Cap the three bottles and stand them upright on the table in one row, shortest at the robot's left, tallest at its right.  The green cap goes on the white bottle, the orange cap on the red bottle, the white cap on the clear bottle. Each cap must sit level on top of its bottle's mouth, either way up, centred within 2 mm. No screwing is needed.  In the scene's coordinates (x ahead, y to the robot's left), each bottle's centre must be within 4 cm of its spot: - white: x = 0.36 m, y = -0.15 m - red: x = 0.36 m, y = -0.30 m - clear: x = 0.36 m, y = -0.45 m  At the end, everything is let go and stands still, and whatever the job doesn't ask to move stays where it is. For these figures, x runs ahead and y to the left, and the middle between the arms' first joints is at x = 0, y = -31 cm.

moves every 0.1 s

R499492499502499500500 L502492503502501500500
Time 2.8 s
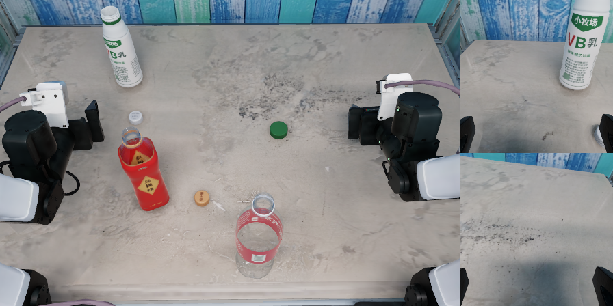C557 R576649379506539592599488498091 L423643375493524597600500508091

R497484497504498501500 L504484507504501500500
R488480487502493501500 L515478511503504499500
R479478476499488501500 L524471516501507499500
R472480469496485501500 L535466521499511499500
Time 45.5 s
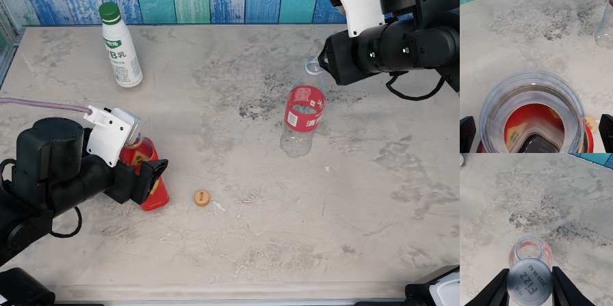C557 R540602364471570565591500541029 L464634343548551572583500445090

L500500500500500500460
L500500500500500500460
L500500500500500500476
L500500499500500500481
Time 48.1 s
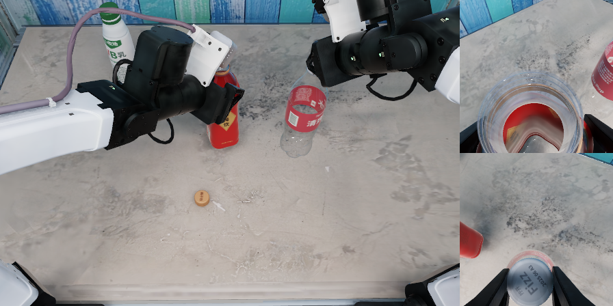C557 R538610370471571564591500541029 L500626372556550566576500435066

R498502501 L509514504501500498490
R498502501 L506514501500500499490
R499502501 L504520499
R500503501 L503525498
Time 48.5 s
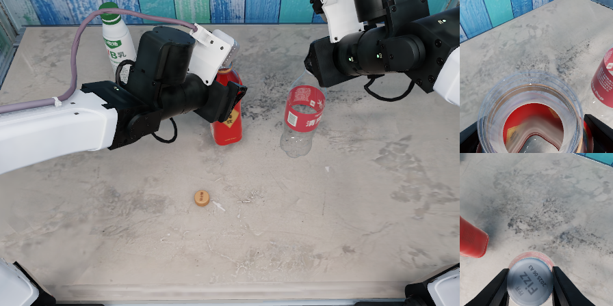C557 R537610370471570565591500541029 L501625374557548567576500435066

R501502501 L502528497497500501490
R501503500 L502530496497500502490
R501503500 L501529496497500502490
R501503499 L501528496497500501490
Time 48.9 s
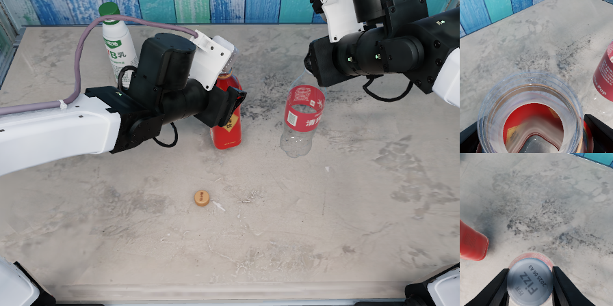C557 R537610370471570566591500540029 L500628373556549567576500435066

R501503499 L501525496497500501490
R501503499 L502522496
R501503499 L502520497
R501503499 L502519497
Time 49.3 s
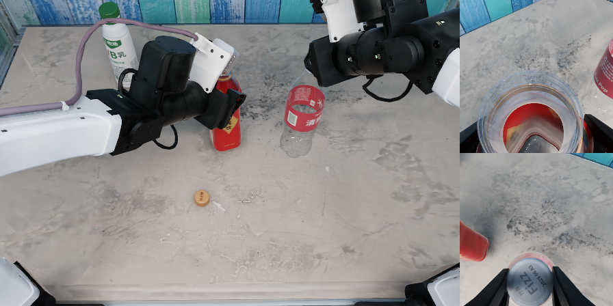C557 R537610370471570566592500540029 L500629373556549567576500435066

R501503499 L502520496
R501503499 L502520496497500501490
R501503499 L502518496497500501490
R501503499 L502510498
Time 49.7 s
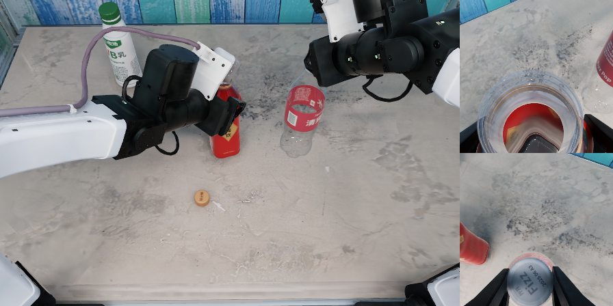C557 R537610370471570566592500540029 L501634372556551565576500435066

R501502499 L501502499
R501503499
R501502499
R501502499
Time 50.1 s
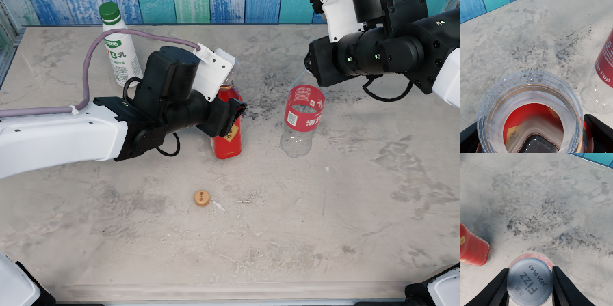C557 R537610370471570566592500540029 L501634372556551565576499435066

R501502499
R501502499
R501502499499500500521 L500500500500500501525
R501502499499500500521 L500500500500499501525
R500501499500500500515 L500500500500500501519
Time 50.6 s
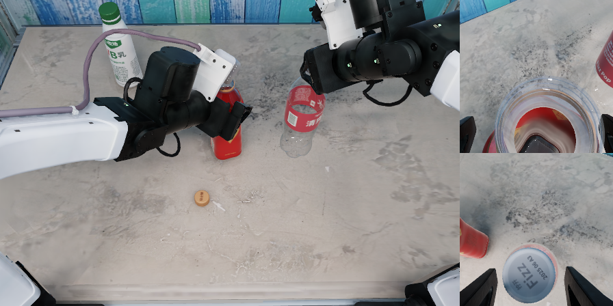C557 R538613369473573562592500540049 L501634372556551566576499436089

R498491505503500502500
R497487507505500502500
R497487507505500502500
R496479506507499503500 L498490499502500499500
R497470506509500504500 L497481498503500497500
R499457502511500505500 L489476488504500497500
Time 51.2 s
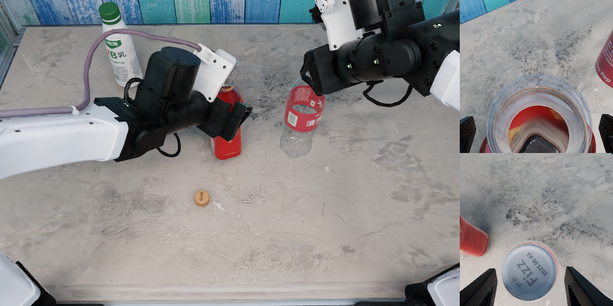C557 R538612369472573563592500540049 L501634372556550566576500436090

R502445497512500506500 L481471479504500497500
R503450485509499504500 L471472472504499497500
R504462474505497502500 L466478471502498498500
R501487465500495500500 L459491478501496500492
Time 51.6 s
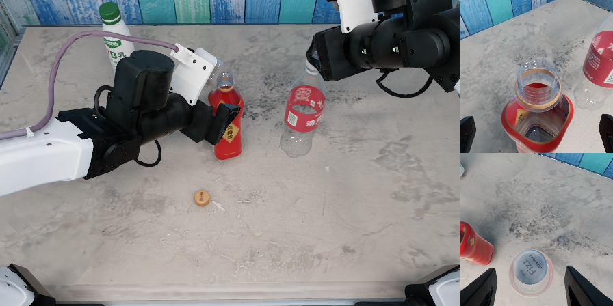C557 R538602367470567568592500540049 L495626365558544568576500436090

R497506461497493499500 L454501485500494500492
R487519463496491498500 L450505498501491500495
R480529466495490498500 L451505505502490499500
R474531474496490498500 L460506515502490499500
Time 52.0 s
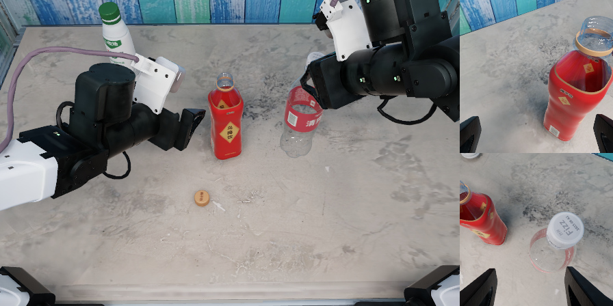C557 R535606357466570563588500547049 L480628363551545574583499444082

R472530481498491499500 L467506521502491499500
R472525488500493500500 L475493528506493497500
R471523494500494501500 L478485532508493496500
R469524496501494502500 L479481533509494496500
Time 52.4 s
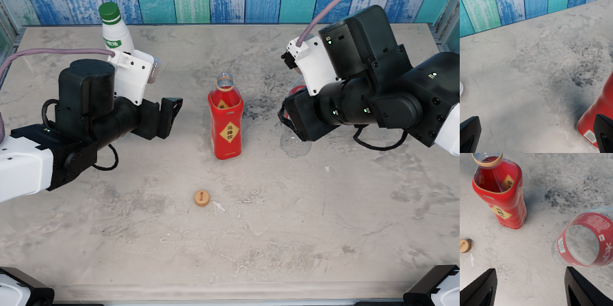C557 R526618350462575555582499558049 L468630372540544581590499456082

R467528496500494501500 L479476535511494496500
R465528494501493502500 L477474537512493496500
R464525494501492502500 L475474538512493496500
R464524495502492503500 L473475538512492496500
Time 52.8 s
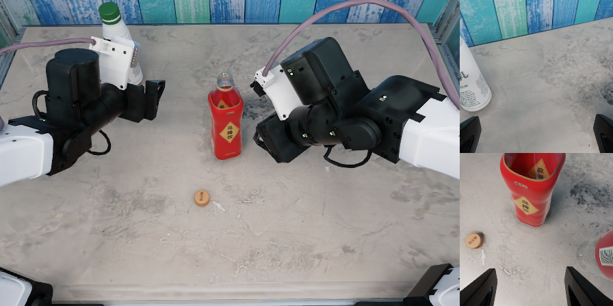C557 R516628347459577549576499565049 L459630381531539587594499467082

R463524495502492503500 L471475537512492496500
R463525494502491503500 L471475537513492497500
R462525494501491503500 L470474536513492497500
R462525493501491503500 L473477534512492498500
